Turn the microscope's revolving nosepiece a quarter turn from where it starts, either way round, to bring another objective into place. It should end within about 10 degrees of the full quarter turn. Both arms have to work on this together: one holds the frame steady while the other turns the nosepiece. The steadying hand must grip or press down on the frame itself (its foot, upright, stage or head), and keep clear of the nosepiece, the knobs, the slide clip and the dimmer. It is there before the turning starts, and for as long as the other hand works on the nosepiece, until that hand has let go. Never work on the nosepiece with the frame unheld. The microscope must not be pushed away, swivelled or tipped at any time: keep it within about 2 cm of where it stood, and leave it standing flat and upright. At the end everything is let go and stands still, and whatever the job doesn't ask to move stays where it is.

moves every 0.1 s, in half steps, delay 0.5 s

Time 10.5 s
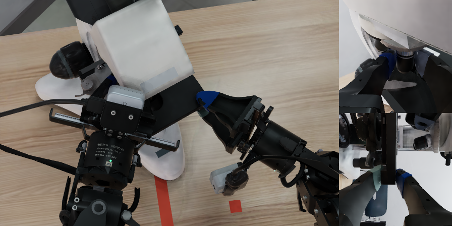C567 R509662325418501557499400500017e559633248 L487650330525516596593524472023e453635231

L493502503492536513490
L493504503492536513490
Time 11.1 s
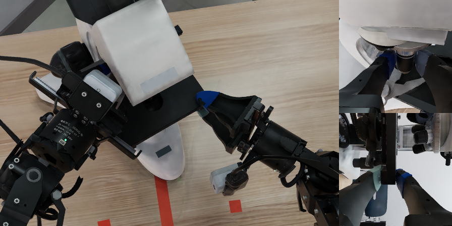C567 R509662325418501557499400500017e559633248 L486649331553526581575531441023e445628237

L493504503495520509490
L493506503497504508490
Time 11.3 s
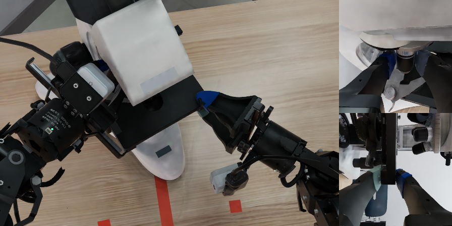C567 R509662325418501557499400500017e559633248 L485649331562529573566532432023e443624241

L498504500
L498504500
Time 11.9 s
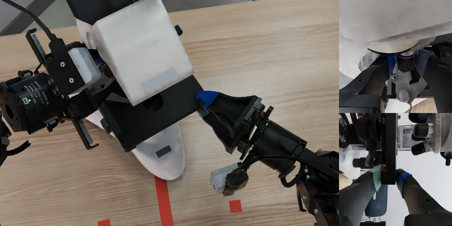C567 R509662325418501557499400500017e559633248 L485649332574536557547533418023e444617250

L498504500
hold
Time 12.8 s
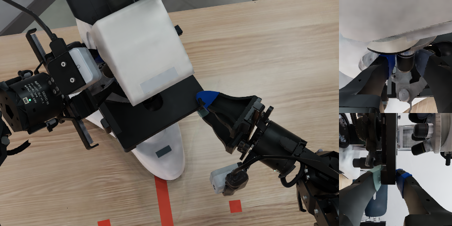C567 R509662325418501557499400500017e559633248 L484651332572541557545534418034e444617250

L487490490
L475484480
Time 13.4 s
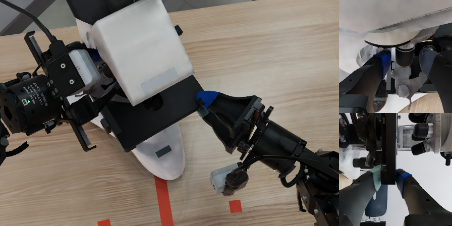C567 R509662325418501557499400500017e559633248 L484650331573538556546533417035e443617249

R525500481500500500518 L476472468499496504500
R555500469 L489466480
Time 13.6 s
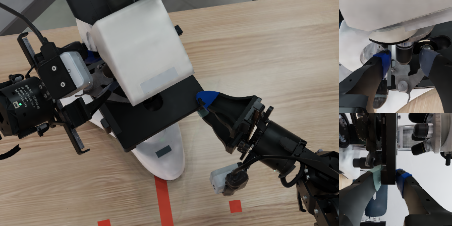C567 R509662325418501557499400500017e559633248 L479648329572539558548533419035e439617245

R566502463 L492472485502498500500
R542506478 L493484493
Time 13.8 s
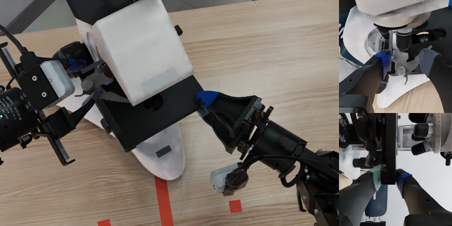C567 R509662325418501557499400501020e558633248 L475645325570537561552532421035e434616240

R538466477 L495466493e481470491
R551430469 L497444493500496500500e475460490
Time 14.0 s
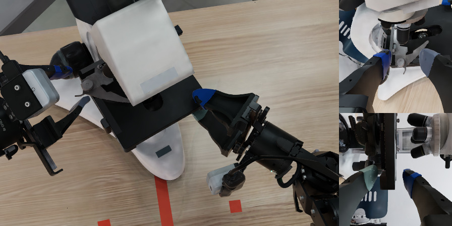C567 R510661324418499557501400500038e560633246 L472641321569539562552533421035e429613236

R545446480505500497500 L494454497
R520484491505500495500e508500483 L500478500
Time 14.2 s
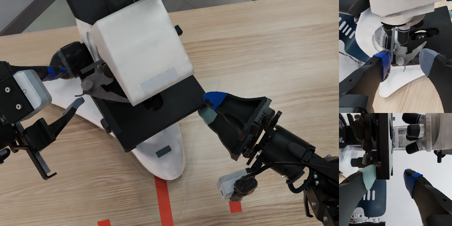C567 R514662321418500557501400501038e563634243 L471639320569538562553533421035e428612235

R503502496e493504495
hold
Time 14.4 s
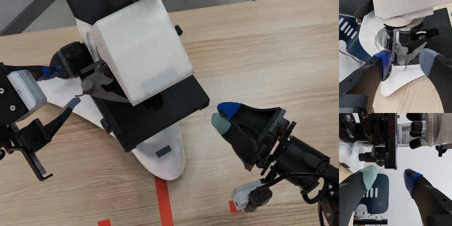C567 R518657318418500557501400502038e569634238 L471636319568538563554532422035e426609233

R504502501
R506502501
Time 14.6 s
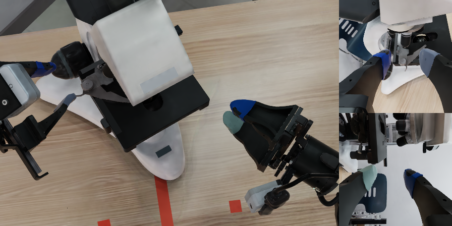C567 R522653316418500557500400501038e571633235 L470631319567537564555533423035e425607233

R504500501
hold
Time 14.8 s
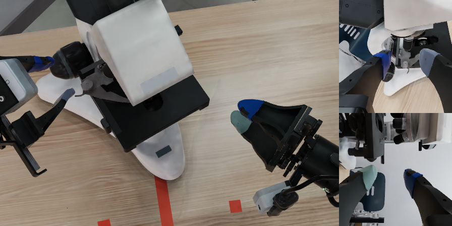C567 R521653316418500557500400501038e572633235 L470631319567537564555533423035e424607233

hold
hold
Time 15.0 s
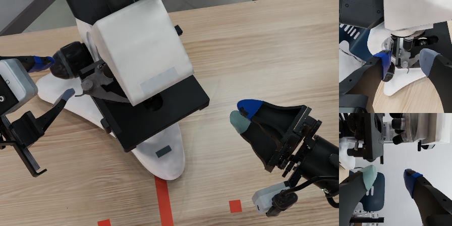C567 R521653316418500557500400500038e571634234 L470631319567538564554533423035e424607233

hold
hold
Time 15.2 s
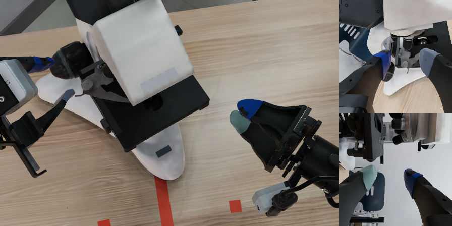C567 R521653316418500557500400500038e571634234 L470631319567538564554533423035e424607233

hold
hold
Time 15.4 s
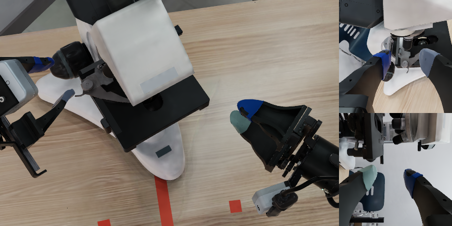C567 R521653316418500557500400500038e571634234 L470631319567538564554533423035e424607233

hold
hold
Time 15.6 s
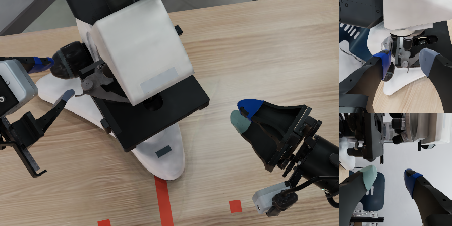C567 R521653316418500557500400500038e571634234 L470631319567538564554533423035e424607233

hold
hold
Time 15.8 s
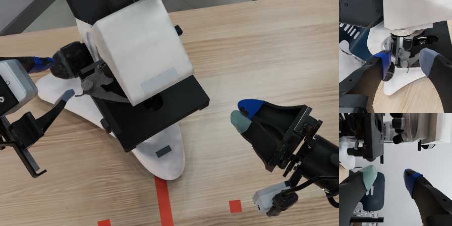C567 R522653316418501557500400500038e571634234 L470631319567538564554533423035e424607233

hold
hold
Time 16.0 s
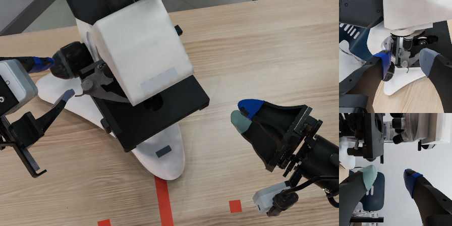C567 R522653316418501557500400500038e571634234 L470631319567538564554533423035e424607233

done
